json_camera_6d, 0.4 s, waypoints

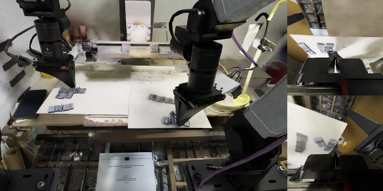R 100 65 449, 2 83 56, 36 51 -78, 0. L -239 -36 573, -7 83 55, -2 -55 83, 0. Camera 347, 4 -79 -61
{"right": {"position": [0.100, 0.065, 0.449], "rotation": [0.931, -0.218, 0.292, 0.364, 0.513, -0.777], "gripper": 0.000}, "left": {"position": [-0.239, -0.036, 0.573], "rotation": [-0.997, -0.048, -0.057, -0.021, -0.551, 0.834], "gripper": 0.000}}

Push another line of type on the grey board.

{"right": {"position": [0.104, 0.078, 0.446], "rotation": [0.927, -0.229, 0.296, 0.372, 0.478, -0.796], "gripper": 0.000}, "left": {"position": [-0.239, -0.030, 0.565], "rotation": [-0.997, -0.051, -0.065, -0.029, -0.522, 0.853], "gripper": 0.000}}
